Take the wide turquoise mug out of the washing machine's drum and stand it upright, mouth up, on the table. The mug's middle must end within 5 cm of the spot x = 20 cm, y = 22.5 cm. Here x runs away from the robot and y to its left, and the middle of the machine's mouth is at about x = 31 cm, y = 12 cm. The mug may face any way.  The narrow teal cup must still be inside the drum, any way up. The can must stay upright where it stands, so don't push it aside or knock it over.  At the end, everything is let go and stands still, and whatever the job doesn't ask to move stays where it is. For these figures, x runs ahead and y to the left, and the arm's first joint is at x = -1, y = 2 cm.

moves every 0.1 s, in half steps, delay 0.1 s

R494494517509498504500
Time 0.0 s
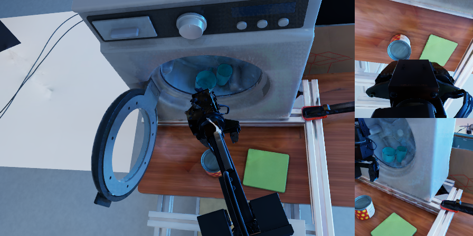C564 R487667305509599486401507491050

R489486537522496510500
R483480556532496517491
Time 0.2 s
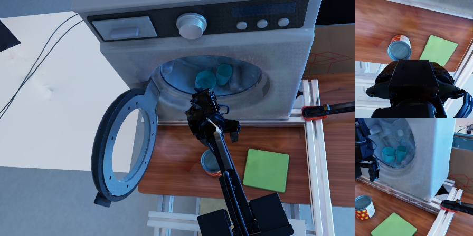C564 R487667306507599489401506490050

R481472569537496519491
R483468574540496519490
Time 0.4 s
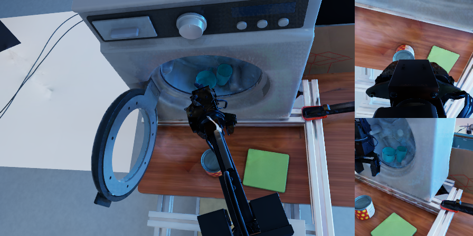C564 R485666312501600499401501489045

R483470574540494519495
R482476573539494520492
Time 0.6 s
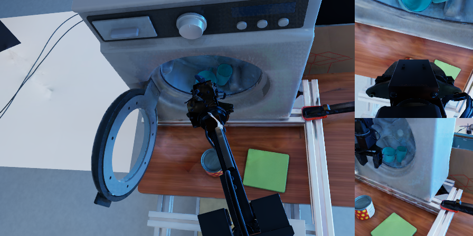C564 R483663319494599513401496486039

R486482568535496519494
R492488545522498510500
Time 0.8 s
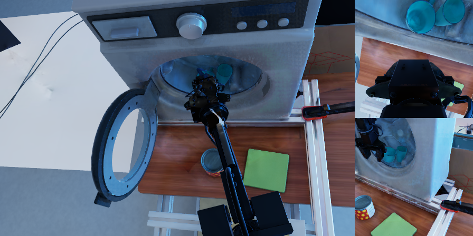C564 R480661326486596525402490483035

R494494537518498508500
R492496540522498510500
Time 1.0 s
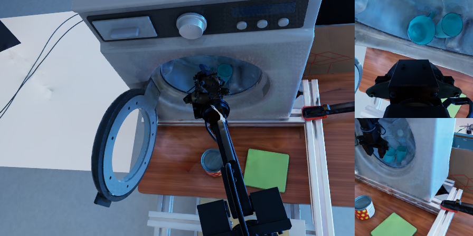C564 R480661330483594531402488482033

R495494540522498510500
R496494533518498508500
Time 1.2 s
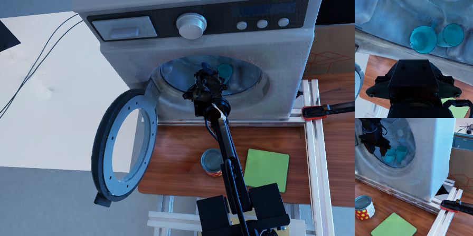C564 R478661334479591537403486480033

R499494522512500503500
R498494519510500502500
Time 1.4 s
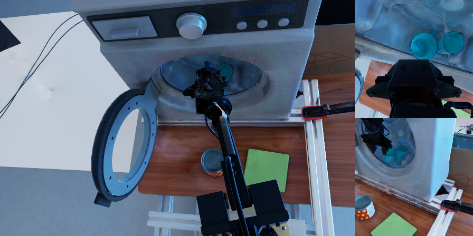C564 R478661336477588541404484479033

R497494521511500505500
R497494521511500505500
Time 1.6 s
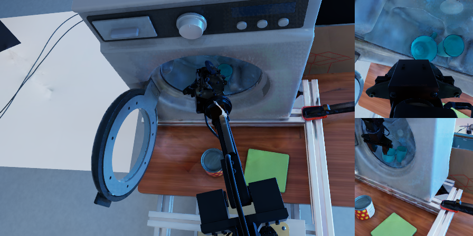C564 R478661337475587543404484478033

R498494519512500503500
R497494521512498503500
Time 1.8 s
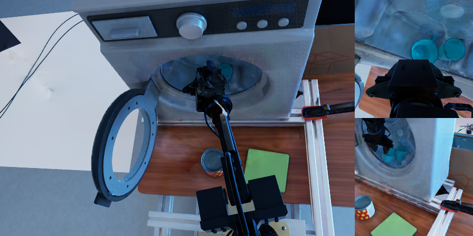C564 R477662339474585545404483478033

R498494519510498502500
R500494513505500503500
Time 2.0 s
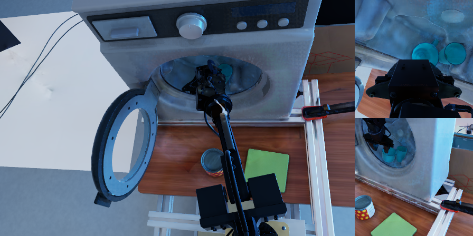C564 R477662340473584547405482476033

R501492507
R502492505
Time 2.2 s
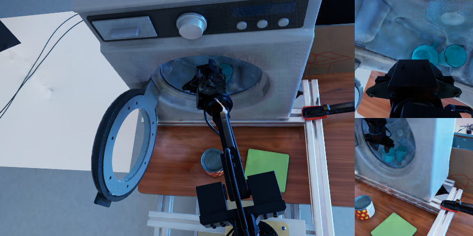C564 R477662341472583547405482476033

R502492505
R502492505
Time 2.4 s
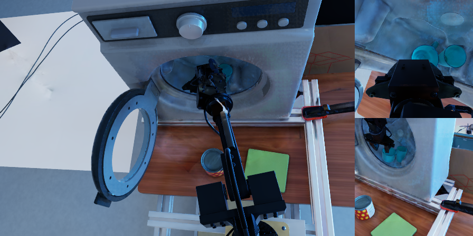C564 R477662341472583548405482476033

R502494505
R501494503
R499496502
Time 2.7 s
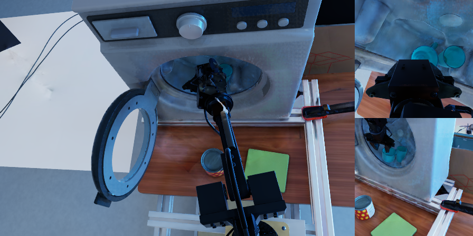C564 R477661341472583548405482476033

R499496502
R499496502
hold
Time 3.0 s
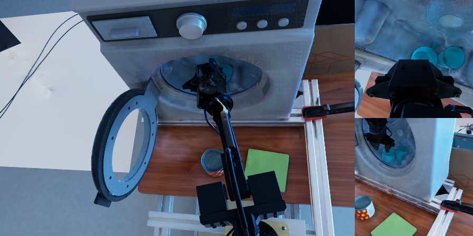C564 R477661342472583548405482476033

hold
R491508505502500501500
R480518510504498502500
R477530516
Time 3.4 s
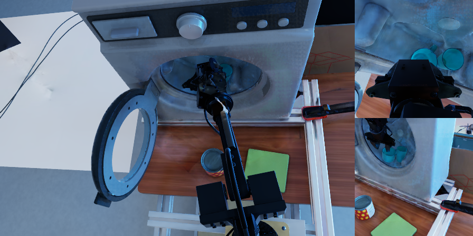C564 R477661343472582551404482477033

R479538517
R483534514
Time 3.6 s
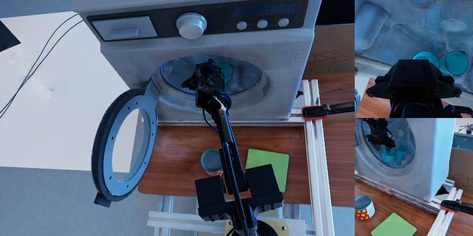C564 R475664345472581551405482477033

R486530511
R489518506498498499468
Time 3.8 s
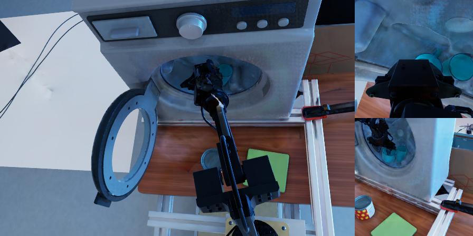C564 R474667346472581551405482476033

R491510500498496499468
R494504499500498500481
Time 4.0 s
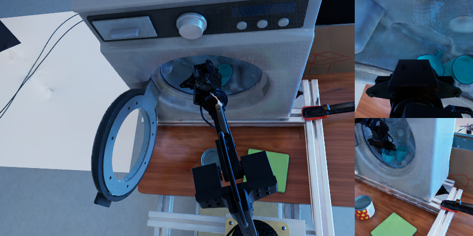C564 R474668347472581551405482476015

R496504498500498500492
R496504498498500499492
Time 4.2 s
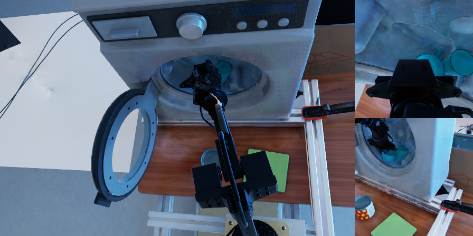C564 R474668347471581551405482475009

R495506497498498499492
R494486493498494499492
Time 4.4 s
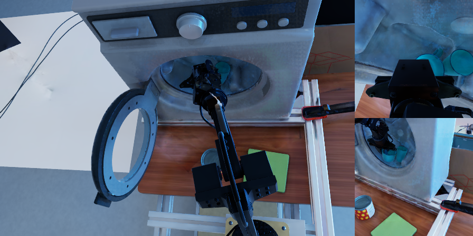C564 R474668347471581551405482476009

R493466490498490499492
R490454480500476500492
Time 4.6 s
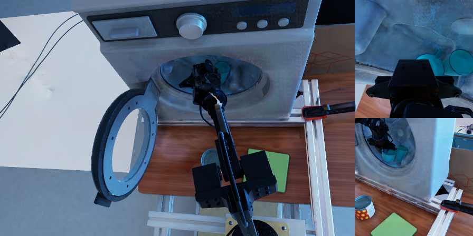C564 R473667347471581550405481475009

R490452469503466499492
R496466480504480502492
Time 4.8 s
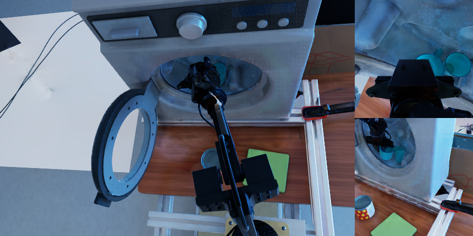C564 R471664344466582546408483464009

R501482494
R503494497
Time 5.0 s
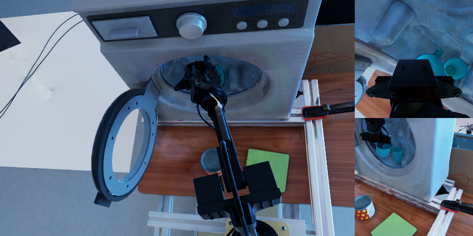C564 R470661343463581545411483458009

R504496495
R503494497
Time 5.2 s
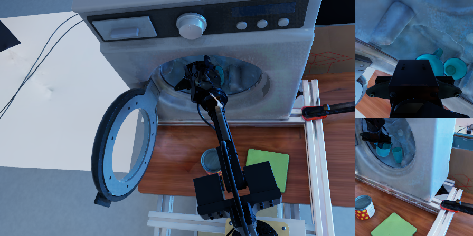C564 R470661343463581545411483458009

R503494497
R503496497
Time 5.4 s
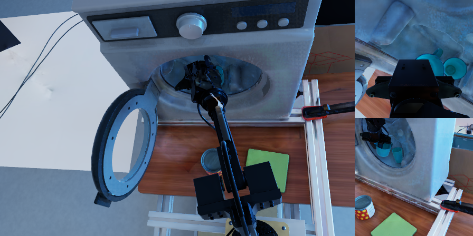C564 R470661343463581545411483458009

hold
hold
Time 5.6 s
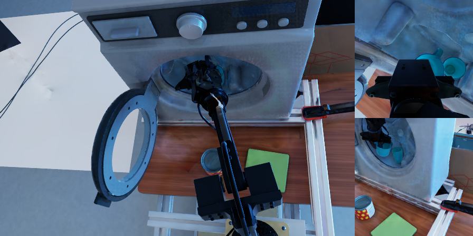C564 R471661343463581545411482458009

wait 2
R498500481501492498492
R495502463502484496492
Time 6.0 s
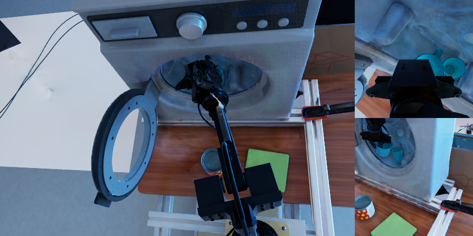C564 R471660342463581545411483457009

R491502443503476493492
R488502431506470492492
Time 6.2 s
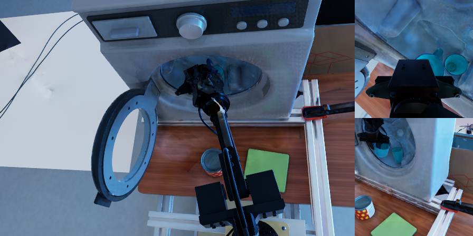C564 R471660339461581544414485452009

R484506424506468492492
R480512425507466490492
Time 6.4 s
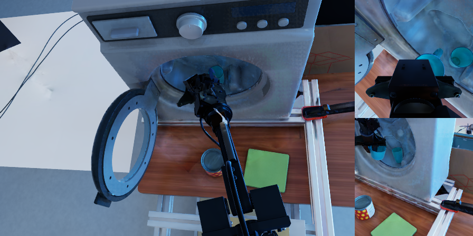C564 R470661332460581542419489443009

R485510451503478495492
R480518458503478495492
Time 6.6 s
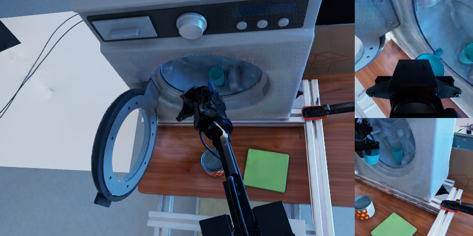C564 R469662325458582538425492434009

R473530450506468492492
R476524460503478493492
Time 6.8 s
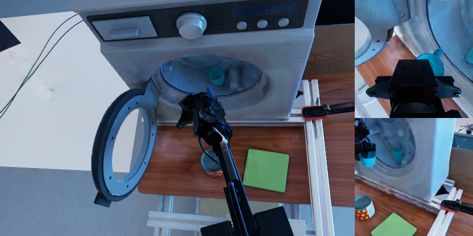C564 R467664321456583535431494427009

R475528469505480494492
R471540467508472493492
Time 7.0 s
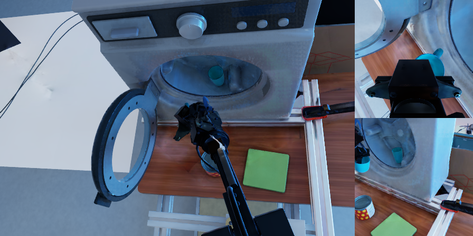C564 R465666317455584532438496422009

R476536467503478493492
R475540469503478493492
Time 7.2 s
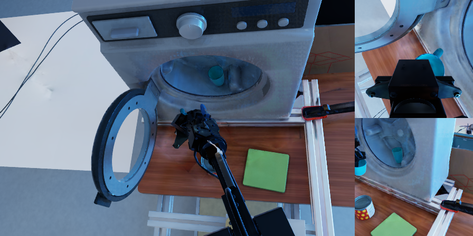C564 R462669313454584530445500417009

R468548463506470492492
R476544467502478492492
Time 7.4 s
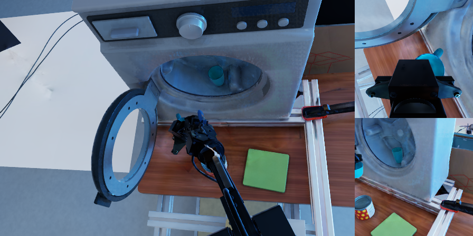C564 R460672311453584529452503412009

R476548467502478490492
R471554467505470489492
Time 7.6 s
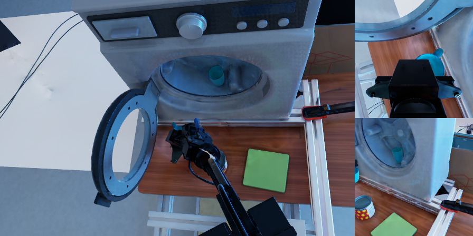C564 R458676307453584526459506409009

R479546470500478491492
R484548477502480492492
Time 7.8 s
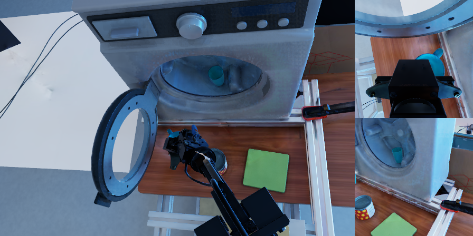C564 R455680304453585523468508405009

R485550484506478492492
R489554482500480491492
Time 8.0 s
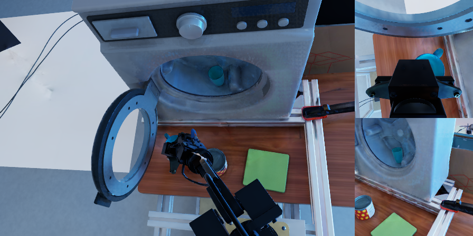C564 R453684303452585522476511404009

R494548489499486493492
R498540495501490494492
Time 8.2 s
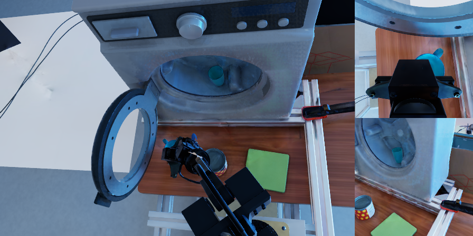C564 R452688302452586519482512402009

R500536496499492493492
R500530496499494493492
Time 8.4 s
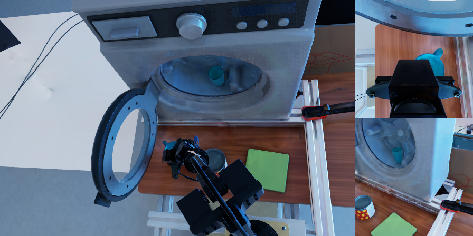C564 R452691302453586518486512402009

R500526496501494494492
R500518496
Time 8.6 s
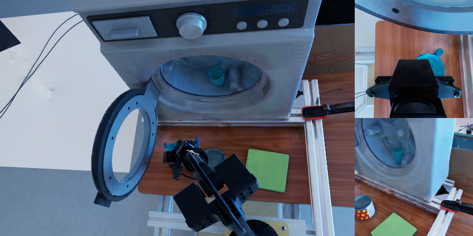C564 R452693301453587517488512401009

R501518498
R500518500
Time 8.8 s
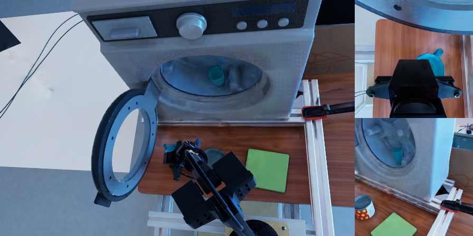C564 R452694301453587516489513401009

R501522498
R502520496500498496492
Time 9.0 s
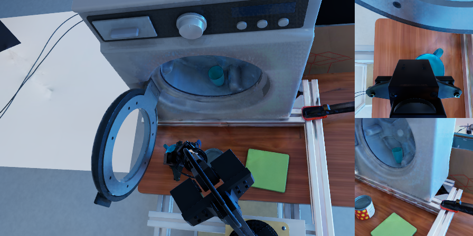C564 R452695301453587516489513401009

R503516495
R503510497
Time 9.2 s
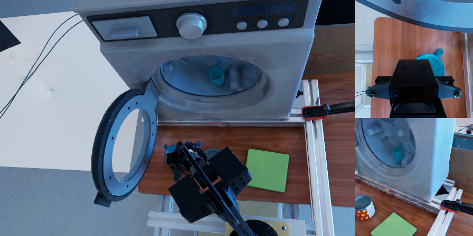C564 R451696301453587516490513401009

R503508499
R501508498
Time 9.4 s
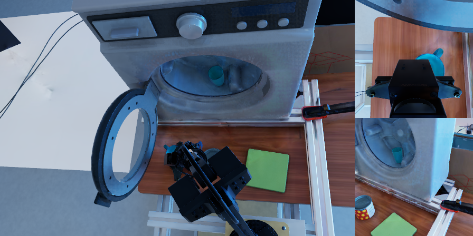C564 R451696301453587516490513401009

R502508496
R503508497
R501504498
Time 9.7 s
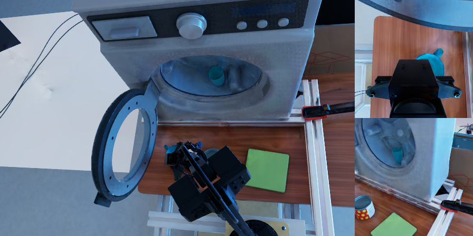C564 R452697301454587516490513401009

hold
hold
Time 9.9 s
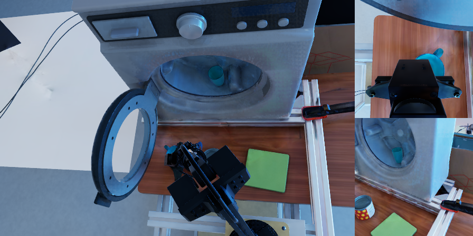C564 R452697301454587516490513401009

hold
R500502500500500500520
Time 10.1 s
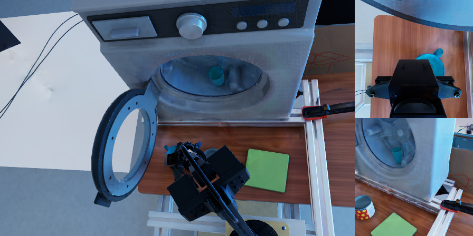C564 R452697301455588516490513401009

R500500500500500500520
R500500500500500500516
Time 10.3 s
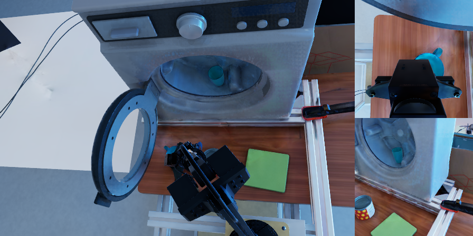C564 R452697301455588516490513401019

hold
hold
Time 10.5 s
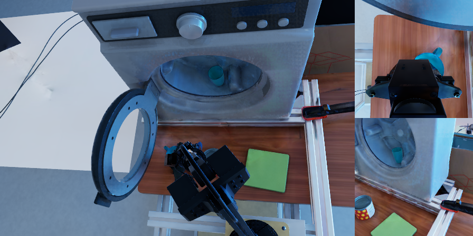C564 R452697301455588516490513401028

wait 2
R505486498
R511472496
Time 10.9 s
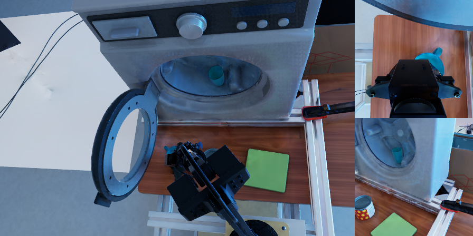C564 R452697301455588516490513401028

R517450497
R520436496
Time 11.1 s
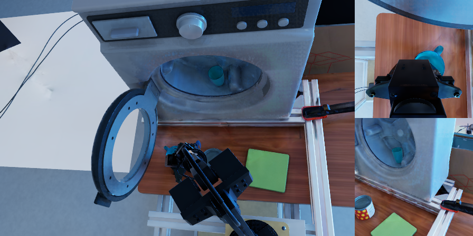C564 R453695300457589515491513401028

R519430498503500503523
R520432496501500503523
